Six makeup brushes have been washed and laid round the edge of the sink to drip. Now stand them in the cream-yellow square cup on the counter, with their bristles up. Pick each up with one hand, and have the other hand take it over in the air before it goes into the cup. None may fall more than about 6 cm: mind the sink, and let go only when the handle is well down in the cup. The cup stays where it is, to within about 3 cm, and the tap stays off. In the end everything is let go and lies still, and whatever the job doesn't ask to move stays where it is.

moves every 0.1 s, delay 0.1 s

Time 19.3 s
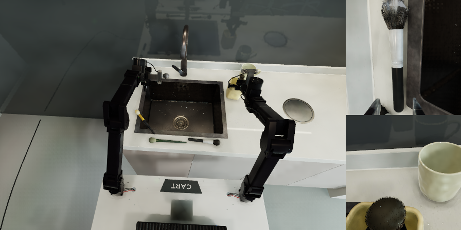C559 R593700427500538592600507497014 L467714446524572565494568427031

R501498501 L502505496
R501498501 L502504497
R501498501 L502504497
R501498500 L503503497
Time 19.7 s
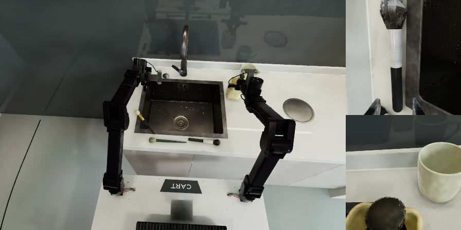C559 R593700428500538592600507497014 L467714446524572565494568427031

R501498500 L503503497
R501498500 L502503497
R501498500 L502503497
R500498500 L502503497
L503503497
L502503498
L501502499
L501502499
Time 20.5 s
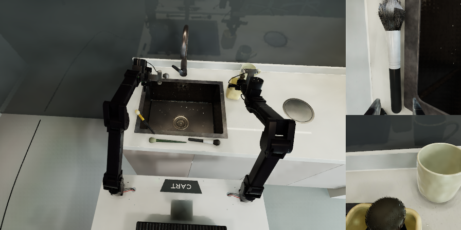C559 R593700428500538593600507497014 L467714445525572564494567426031

L501502499
L501502499
L502502499
L502502499
R500499500500500500514 L501505502500500499500
R500499500500500500513 L501508506501499499500
R500498498500500500510 L502513513502498499500
R500497496 L502516518502497499500
R501494488 L502517519502497500500
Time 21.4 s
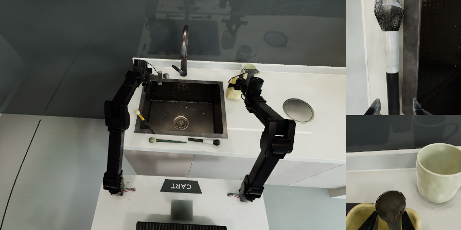C559 R593700427500537593600507497025 L467718448524572565495568427031

R500491482 L504516518
R497483471 L504514513
R495480462499499499500 L503513508
R490474455499498497500 L501510504
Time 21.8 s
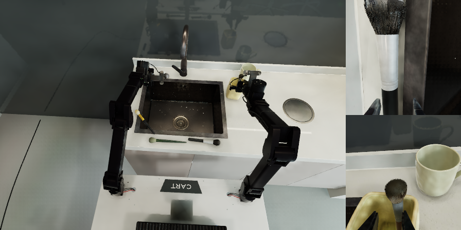C559 R593694419501537593600507497025 L469724454523570567496570428031

R486471453499498496500 L500511501
R482473458499498496500 L500511499
R483477463499498496500 L500511498
R487487474497498496500 L500511497
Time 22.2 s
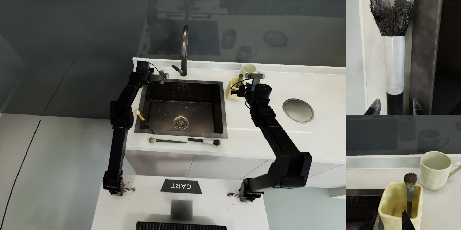C559 R587680402500534594600503499025 L469724456524569569496571430031

R492493484497499497500 L500511497
R496501493497500498500 L499511497
R498501497 L499511497
L500511497
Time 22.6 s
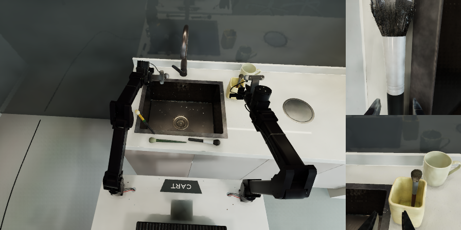C559 R584677397500535593600500500025 L469724456524569569496571430031

L500511497
L500511497
L500511497
L499511497
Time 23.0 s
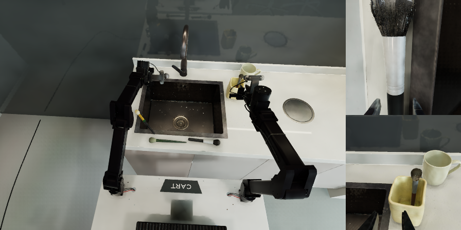C559 R584677396500536593600500500025 L469724456524569569496571430031

L499511497
L500511497
L500511497
L500511497
L500511497
L499511497
L499510497
L499509497
L500511497498500500495
L501512498498500500495
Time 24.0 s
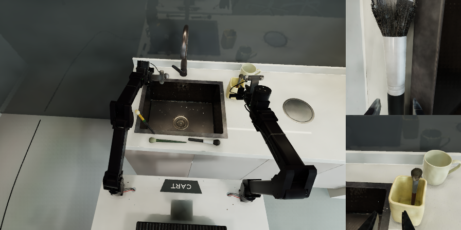C559 R584677396500536593600500500025 L469724456524568569496572430030

L502514498497500500490
L503515499497499501491
L503515499497500501495
L503515497496500500500
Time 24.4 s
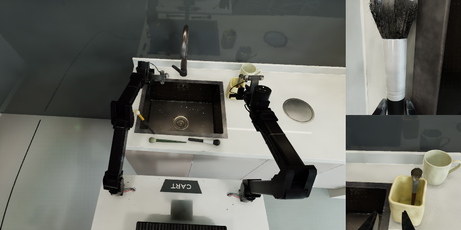C559 R584677396500536593600500500025 L470725458523567570497573432020

L503514494495501500500
L502514493495501500500
L502514493495501500500
L502513493495501500500
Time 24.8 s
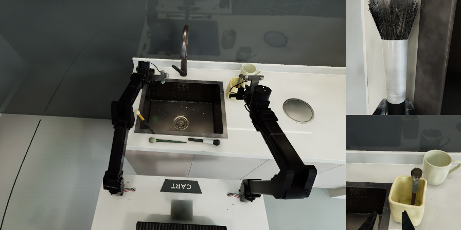C559 R584677396500536593600500500025 L470725458523567571497573432019

L502513493495501500500
L502513493495501500500
L502513493495501500500
L502513493495501500500
L502513492495501500500
L502513493495501500500
L502512493495501500500
L502511493495501500500
L502512493495501500492
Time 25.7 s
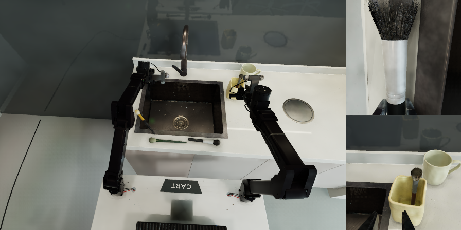C559 R584677396500536593600500500025 L470726458523566571497573432019

L502512493495501500492
L502512493495501500488
L502512493495501500492
L502512493495501500493
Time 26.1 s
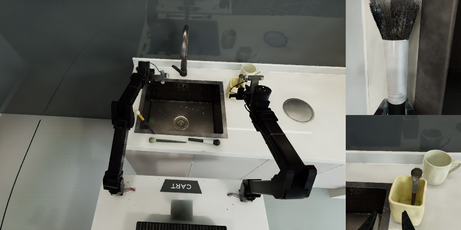C559 R584677396500536593600500500025 L470725458523566571497574432017

L502512493495501500492
L502512493495501500490
L502511493495501500490
L502511493495501500490
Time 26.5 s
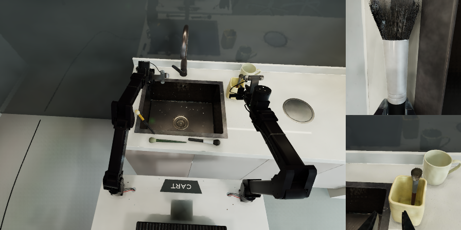C559 R584677396500536593600500500025 L470725458523566571497573432017

L502507494496501500490
L501503495497501500490
L500498496499500500490
L500494497
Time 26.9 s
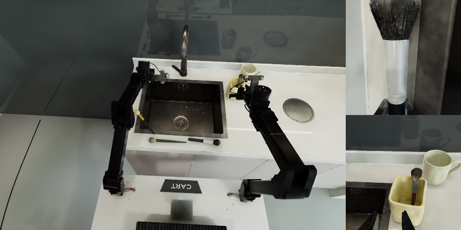C559 R584677396500536593600500500025 L470725458523567571498573432017

L500493498500500500490
L499492499
L499492500
L499492499
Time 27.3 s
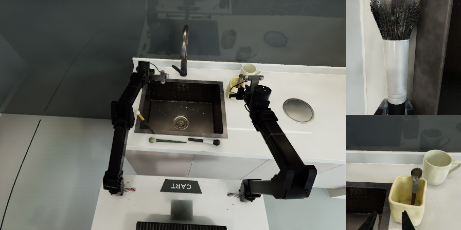C559 R584677396500536593600500500025 L470725458523568570498572431017

L500492500
L500492500
L499492500
L499492501
L500492501
L499492501
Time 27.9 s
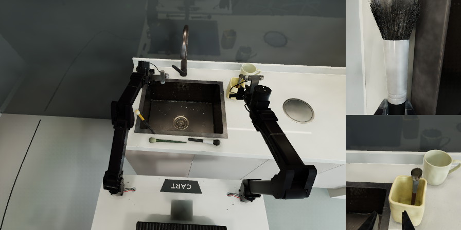C559 R584677396500536593600500500025 L470725457523568569498572430017

L499492501
L500492502
L499492502
L500492501
L500492502
L499492502
L500492502
L500492502
L500492502
L500491502
L500492502
L500492502
L499492502
L500492502
L500492502
L499492502
L499492502
R500500500500500500540 L499487499
R500500500500500500540 L499482496
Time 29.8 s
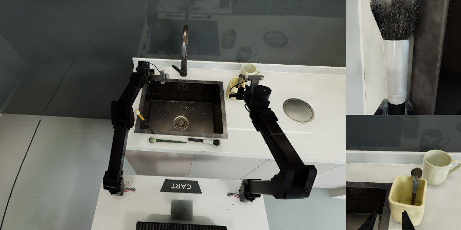C559 R584677396500536593600500500033 L470725457523568569498571430017

R500500500500500500531 L498468486
R500500500500500500512 L498455477502500498490
L502437468504500493490
L505423463507499488490
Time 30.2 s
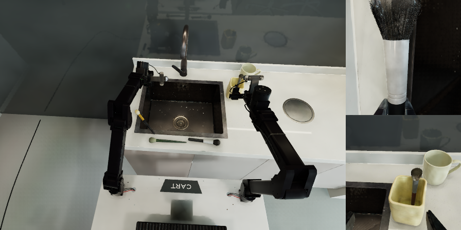C559 R584677396500536593600500500070 L468721448523573565498567426017

L514423457509499480490
R499499499500499500500 L520430454509499473490
R494496492501495501500 L530439452508501465490
R488493485502492502500 L536442451508502459490
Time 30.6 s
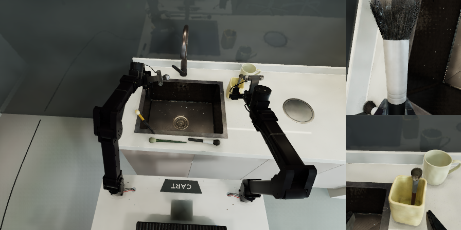C559 R583677396499536593600500501070 L473701427539565565516565426017

R479490473503487504500 L545447451505506454490
R473489465503483504500 L550450450503510452490
R467486460503479505500 L553454449499515453490
R464486458503478505500 L554455449497520455490
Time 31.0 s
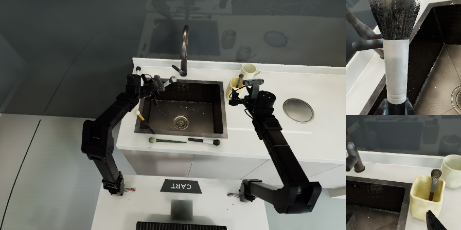C559 R575671386482531593598504517070 L488691405572538558542542420017

R462488458503478504500 L556457449494524462490
R461489459503477504500 L557458449493527468490
R459490463503478504500 L560460453493527475490
R457490466503478504500 L560466457493527481490
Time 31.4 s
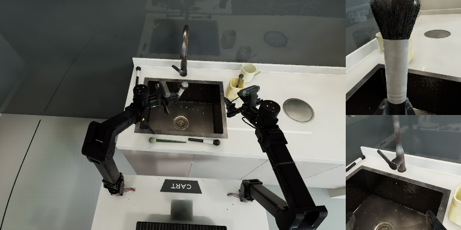C559 R561664371455523586589508544070 L510682385595508529528509404017

R460493475502481503500 L555468466496522487490
R464495482502484503500 L550469473499518490490
R473497492501490502500 L535474483502511493490
R482499498501494501500 L522479490504507495490
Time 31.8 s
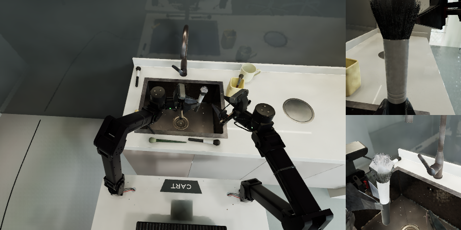C559 R545661363436519574576509564070 L531677371600498500500494400017

R492500500 L509481498505502496490
R497498500 L502483500506500496490
R499498501 L499484501506499496490
L499484501506499496490
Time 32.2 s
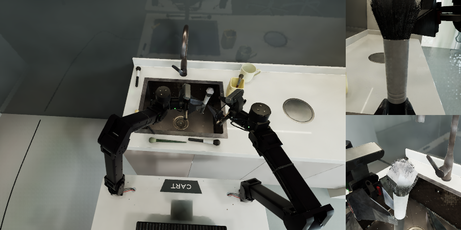C559 R542662362433518572574509567070 L535676370600497496495493400017

L499483501506499496490
L499483501506499496490
L499483501506499496490
L499483500506499496490
L499483501507499496490
L499483501507499496490
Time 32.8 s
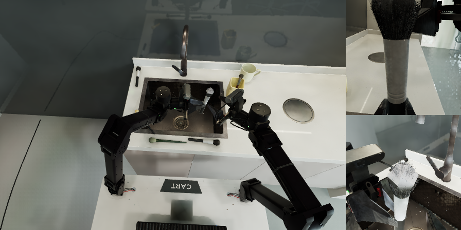C559 R542661363433518572574509567070 L535677370600497495495492400017

L498483501507499496490
L498483501506499496490
L498483501506499496490
L498483501507499496490
L498483501507499496490
L499483500507499496490
L499483500507499496490
L498483501506499496490
L498483501506499496490
L498483501507499496490
L498483501507499496490
L498483501507499496490
L499483501507499496490
L499483501507499496490
L498483501506499496490
R497502504499500501492 L498483501506499496490
R493504509499500502492 L498483501507499496490
R485508517498499503484 L498483501507499496490
R480511524497498503484 L498483501507499496490
R483509521497499503484 L498483500507499496490
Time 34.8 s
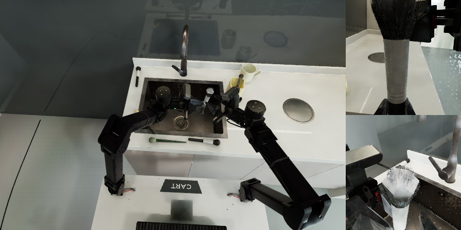C559 R538664368431518570573512568054 L536677370600497495495492400017

R489504514499500503484 L498483500507499496490
R495499507500500502484 L499486501505499497490
R498499503500500501484 L499487501505499497490
R500499500500500500484 L498487501505499497490
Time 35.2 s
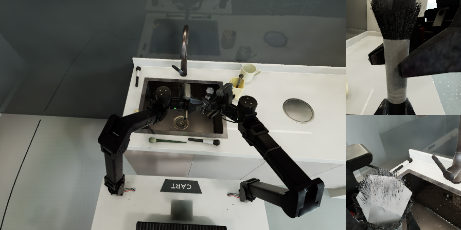C559 R534666373430518569572516568030 L536676370600496495495493400017

R500500500500500500484 L498487500504499497490
R500501500500500500486 L499488500504499498490
R499500499500500500488 L499488501504499498490
R499500499500500500492 L498488501504499498490
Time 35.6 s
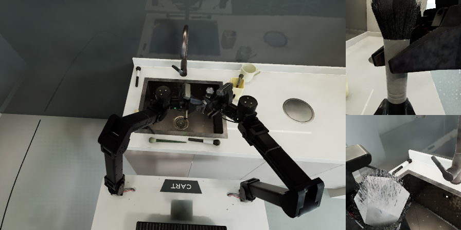C559 R534666373430517570572516568019 L536675370600496495495494400017

R499500499500500500492 L498488500504499498490
R499500499500499500492 L499488500504499497490
L499488501504499497490
L499488500505499497490
L499488500505499497490
L499488500505499497490
L499488500505499497490
L499488500505499497490
L499488500504499497490
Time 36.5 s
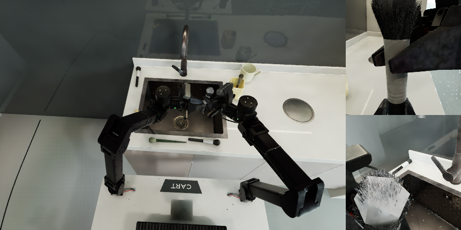C559 R534666373430517570572516568019 L535675370600496495495494400017

L499490500504499498490
R500502499 L499491500503499498490
R500503499 L499492500503499498490
R500503499 L499491500503499498490
R500502499 L499491500503499498490
R500503499 L499492500503499498490
R500503499 L499492500503499498490
R500503499 L499491500503499499490
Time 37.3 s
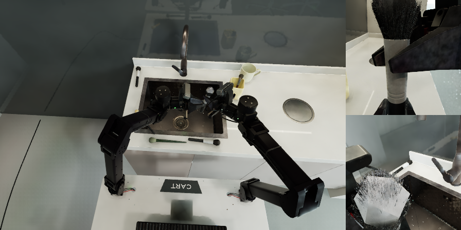C559 R534665373430517569571515568019 L535675370600495496495494400017

R500502499 L499491500503499499490
R500503499 L499492500503500499490
R500503500 L499492500503500498490
R500503500 L499492500503500498490
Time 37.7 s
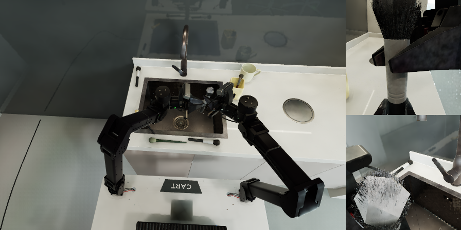C559 R534665373430516569571515568019 L535675370600495496495494400017

R500503500 L498492501503499498514
R500503500 L497492501503499498513
R500503500 L487494502503499499509
L478498504501498500500
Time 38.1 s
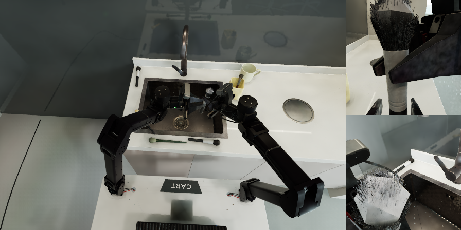C559 R534666372429518568571517569019 L535673370600494496495497400029

R503498503501502499490 L462502510499493500500
R504498505501503499490 L452504514498489501500
R514494516502508498490 L443506522494483502500
R522490526502512498490 L440509527491479502500
